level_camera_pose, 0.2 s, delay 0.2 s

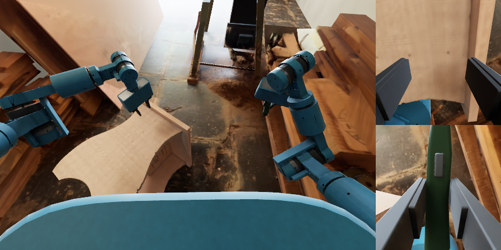R 348 519 490, 16 92 36, 90 1 -43, 21. L -224 606 540, 2 99 13, 66 -11 74, 54. Base. Camera 1262, 0 81 59, 100 1 0
R587630372516592536590501457021 L444652385502599513566489574054 B500500500

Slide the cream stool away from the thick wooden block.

R587630372516592536590501457000 B516489508
